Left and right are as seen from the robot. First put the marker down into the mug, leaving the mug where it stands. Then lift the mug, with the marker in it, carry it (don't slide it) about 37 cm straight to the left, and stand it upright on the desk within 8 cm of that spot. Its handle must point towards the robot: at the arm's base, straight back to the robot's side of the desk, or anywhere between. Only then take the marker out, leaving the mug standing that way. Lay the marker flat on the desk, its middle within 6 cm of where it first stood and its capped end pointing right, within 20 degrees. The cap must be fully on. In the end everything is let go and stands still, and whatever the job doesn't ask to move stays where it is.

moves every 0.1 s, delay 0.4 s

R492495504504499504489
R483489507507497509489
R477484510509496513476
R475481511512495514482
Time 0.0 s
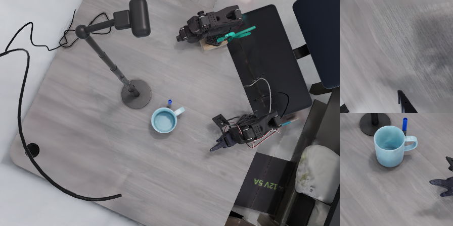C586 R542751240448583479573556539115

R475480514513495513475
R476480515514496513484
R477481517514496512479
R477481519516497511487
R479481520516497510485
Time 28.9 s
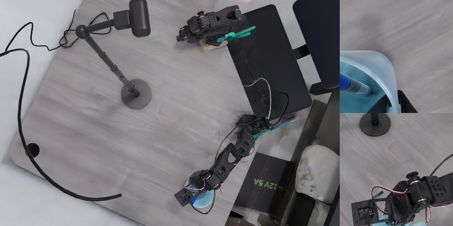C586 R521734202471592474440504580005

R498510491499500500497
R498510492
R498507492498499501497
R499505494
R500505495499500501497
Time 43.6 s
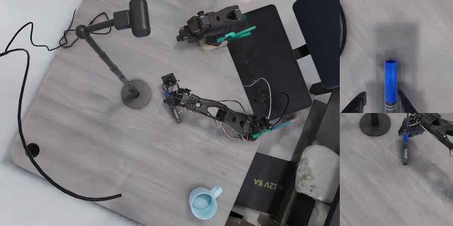C586 R499756284470595513589522540028

R503494504
R503500503
R503499502
R503500502
R503500503
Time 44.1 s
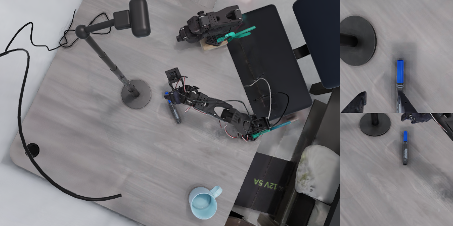C586 R499740286459589519586531539028

R503499503
R503500503
R503500502
R503500502
R503500502
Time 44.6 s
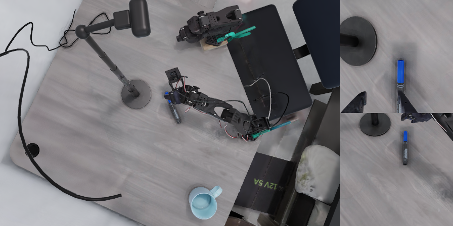C586 R499740286459589519586532540028

R503501502
R504502502
R504501503
R503502503
R502499503
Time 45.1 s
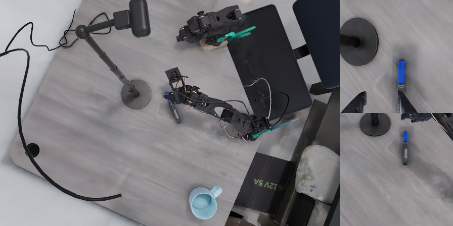C586 R499739286458589519586532540028

R502499503
R502498503
R503501502
R503501502
R503501503
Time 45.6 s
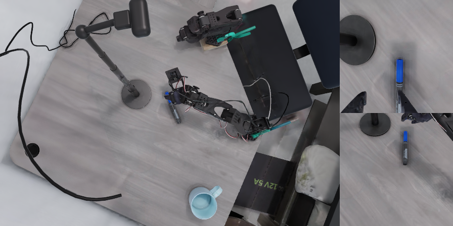C586 R499740286459589519586532539028

R503501503
R503501502
R503501502
R503501503
R502499503
R502499503
R502499503
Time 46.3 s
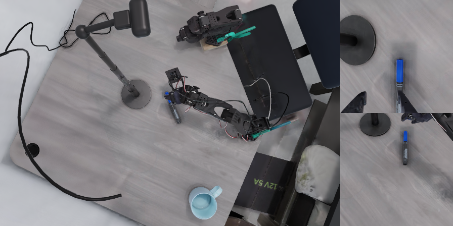C586 R500741285461590518587530539028

R502499503
R502499503
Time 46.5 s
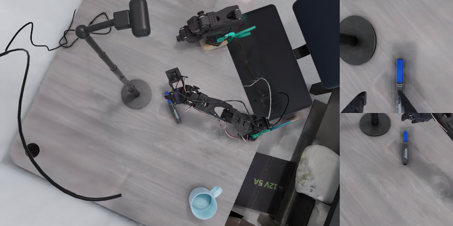C586 R499740286459590519587531539028

done
